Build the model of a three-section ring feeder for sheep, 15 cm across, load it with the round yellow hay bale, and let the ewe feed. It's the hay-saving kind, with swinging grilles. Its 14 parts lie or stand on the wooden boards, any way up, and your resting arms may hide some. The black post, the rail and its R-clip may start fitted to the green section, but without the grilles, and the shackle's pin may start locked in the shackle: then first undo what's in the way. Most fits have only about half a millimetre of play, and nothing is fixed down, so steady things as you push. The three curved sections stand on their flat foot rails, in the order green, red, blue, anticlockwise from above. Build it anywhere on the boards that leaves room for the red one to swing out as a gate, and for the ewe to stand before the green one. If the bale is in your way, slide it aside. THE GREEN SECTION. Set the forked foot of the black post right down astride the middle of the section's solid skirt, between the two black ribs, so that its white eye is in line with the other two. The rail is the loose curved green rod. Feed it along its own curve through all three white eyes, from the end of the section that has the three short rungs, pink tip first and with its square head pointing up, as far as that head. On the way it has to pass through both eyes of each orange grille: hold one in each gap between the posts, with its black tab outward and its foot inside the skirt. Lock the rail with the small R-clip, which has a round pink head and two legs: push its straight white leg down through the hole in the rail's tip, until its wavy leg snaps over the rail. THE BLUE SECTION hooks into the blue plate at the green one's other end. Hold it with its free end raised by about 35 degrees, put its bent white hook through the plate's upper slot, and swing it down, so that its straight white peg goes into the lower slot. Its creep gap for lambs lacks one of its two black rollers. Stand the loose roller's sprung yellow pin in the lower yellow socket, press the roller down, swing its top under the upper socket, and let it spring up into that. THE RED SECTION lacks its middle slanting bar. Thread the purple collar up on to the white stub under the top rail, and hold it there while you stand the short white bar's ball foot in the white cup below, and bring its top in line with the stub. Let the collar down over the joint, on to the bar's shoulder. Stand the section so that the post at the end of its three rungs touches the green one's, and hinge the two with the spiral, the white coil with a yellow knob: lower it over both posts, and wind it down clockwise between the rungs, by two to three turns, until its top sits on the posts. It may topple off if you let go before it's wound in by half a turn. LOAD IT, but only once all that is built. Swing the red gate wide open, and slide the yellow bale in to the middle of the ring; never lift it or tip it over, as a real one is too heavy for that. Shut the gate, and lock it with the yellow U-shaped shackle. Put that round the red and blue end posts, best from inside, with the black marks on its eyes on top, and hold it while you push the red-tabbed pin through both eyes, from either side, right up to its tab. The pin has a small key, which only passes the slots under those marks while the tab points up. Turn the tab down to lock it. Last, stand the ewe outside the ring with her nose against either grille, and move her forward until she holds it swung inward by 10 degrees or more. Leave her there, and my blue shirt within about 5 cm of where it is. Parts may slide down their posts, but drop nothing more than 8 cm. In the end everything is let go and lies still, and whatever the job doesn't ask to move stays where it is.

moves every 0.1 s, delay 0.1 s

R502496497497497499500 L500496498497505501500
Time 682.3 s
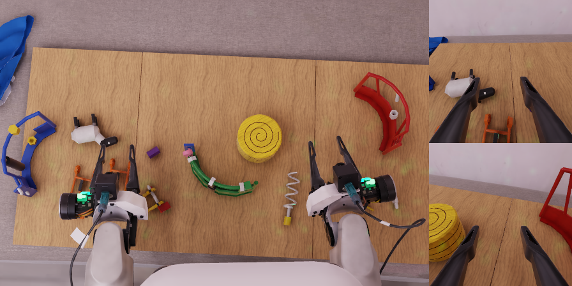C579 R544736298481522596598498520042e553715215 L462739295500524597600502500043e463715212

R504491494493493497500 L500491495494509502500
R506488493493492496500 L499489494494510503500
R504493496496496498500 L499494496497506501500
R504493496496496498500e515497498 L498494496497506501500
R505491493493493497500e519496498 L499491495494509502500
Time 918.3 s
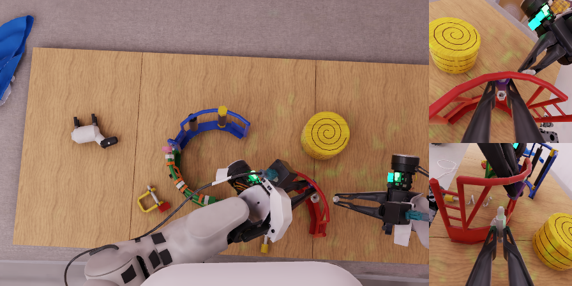C579 R548739274404524514510480597008e586696237 L540736279582544537554464423013e468708242

R492500501
R492499501
R493499502
R494500501e499497506
R495500501e499497507
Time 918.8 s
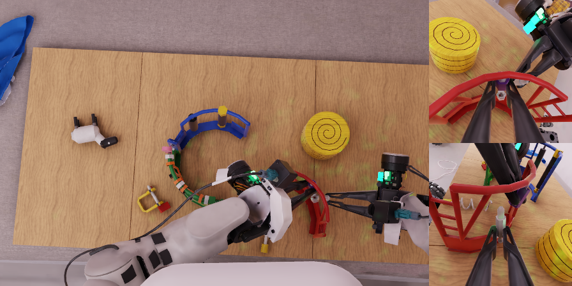C579 R544740274404524514509480598008e585697237 L540736279582544537554464423013e468708242

R497500501
R497499501
R496499501
R495499501500499501493
R495499501
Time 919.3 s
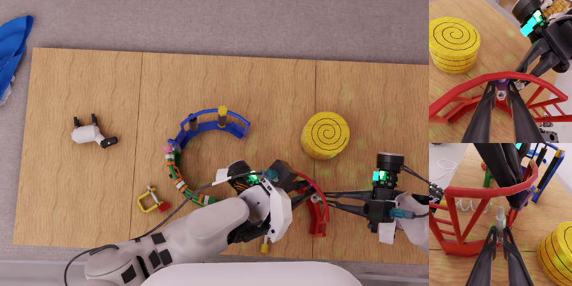C579 R543740274404525514509480598008e585696239 L540736279582544537554464423013e468708242

R496500501
R497500501
R497500501
R496500501
R496499501
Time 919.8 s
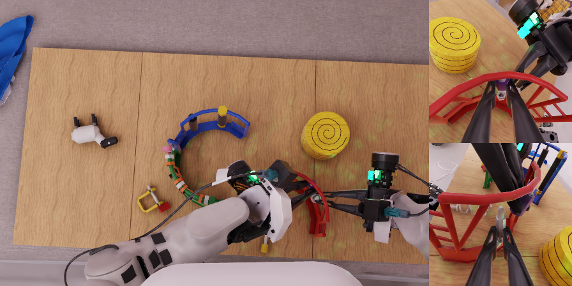C579 R541740274404524513508480598008e584697239 L540736279582544537554464423013e468708242

R496499501e500496506
R496499501e500496506
R498499501
hold
hold
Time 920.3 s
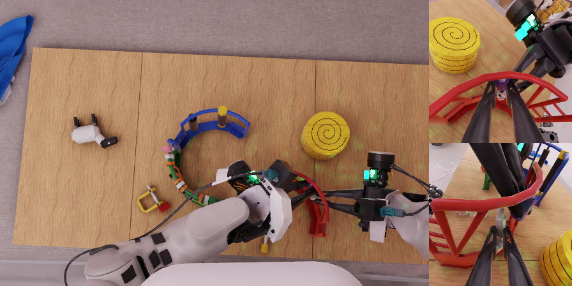C579 R539740275404524513508480598008e584696241 L540736279582544537554464423013e468708242

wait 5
R500501500498500500493
R501503500496501500493
R501503500496501500493
R501503499496501500493
R501504500495501500493
R501504500496501500493
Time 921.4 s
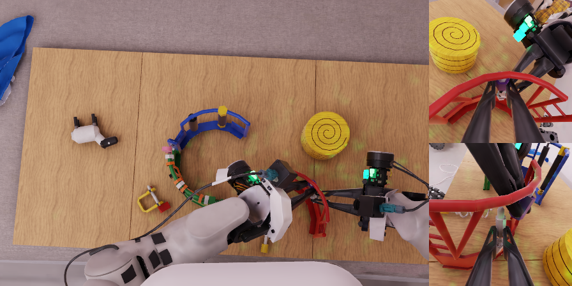C579 R540741275404525513509486599008e583696241 L540736279582544537554464423013e468708242

R500502500496501501493
R501502500494501501493
R501502500494502501493
R501502501494502501493
R500502500496501500493e499497505
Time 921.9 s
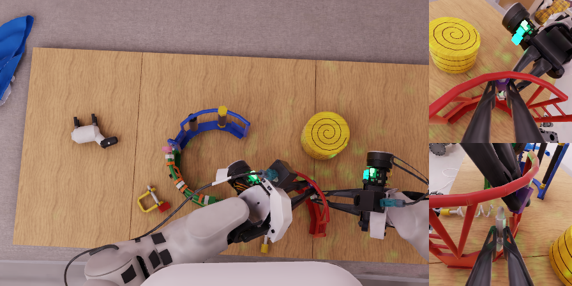C579 R540742275404524513512495599008e582697241 L540736279582544537554464423013e468708242

Re500497505
hold
hold
hold
R501500500498501501493
R501500501495501501493
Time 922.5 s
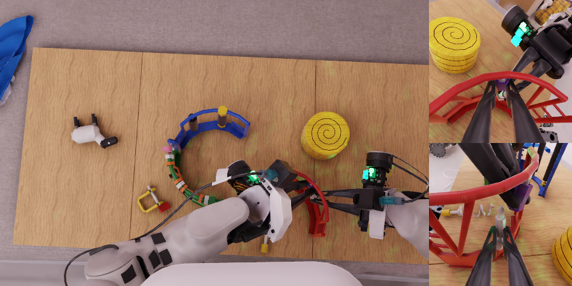C579 R540743275404525513513498599008e582697242 L540736279582544537554464423013e468708242

R501501501494502501493
R500501501494502501493
R500501501493502500493
R500501501493502500493
R500501501494502501493
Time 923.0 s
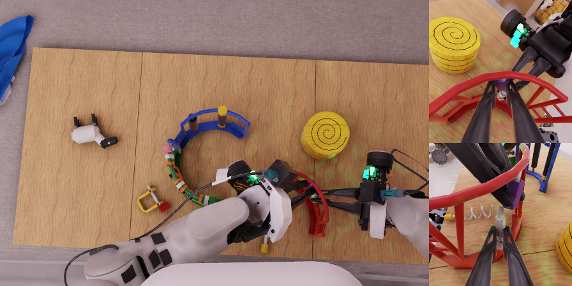C579 R540743276404525513516508598008e582697243 L540736279582544537554464423013e468708242

R500501501494502501493e499496507
R500501502494503501493e499495508
R501501501494502500493
R500501501494502500493
R500501501494501500493
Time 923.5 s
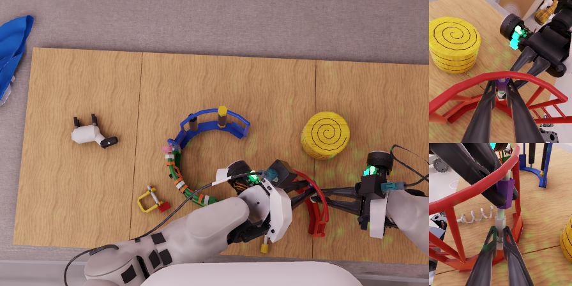C579 R540743276404525514519519596008e582695245 L540736279582544537554464423013e468708242

R500501500497501500493
hold
hold
hold
hold
